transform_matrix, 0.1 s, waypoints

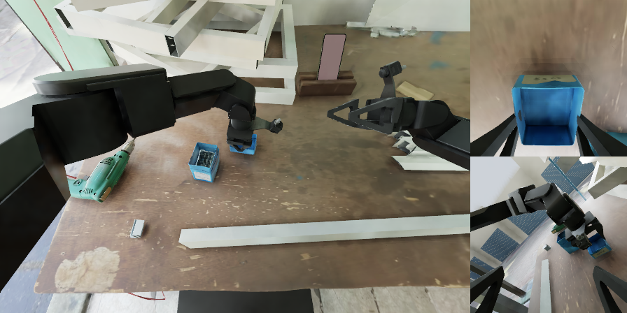R 524 -204 209, 1 100 -1, 70 -1 -71, 99. L 577 13 40, 2 -1 -100, -98 17 -2, 58. Base. Camera 217 25 560, 51 1 -86, 0 -100 -2
right matrix: 0.713 0.701 0.008 0.524 0.000 -0.012 1.000 -0.204 0.701 -0.713 -0.009 0.209; gripper: 0.099
left matrix: -0.175 -0.984 0.023 0.577 -0.985 0.175 -0.005 0.013 0.001 -0.024 -1.000 0.040; gripper: 0.058
base: 0.000 0.000 0.000

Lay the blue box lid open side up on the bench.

right matrix: 0.713 0.702 0.007 0.524 -0.004 -0.006 1.000 -0.204 0.702 -0.713 -0.001 0.209; gripper: 0.100
left matrix: -0.176 -0.984 0.018 0.577 -0.984 0.176 -0.004 0.013 0.001 -0.018 -1.000 0.034; gripper: 0.045
base: 0.000 0.000 0.001
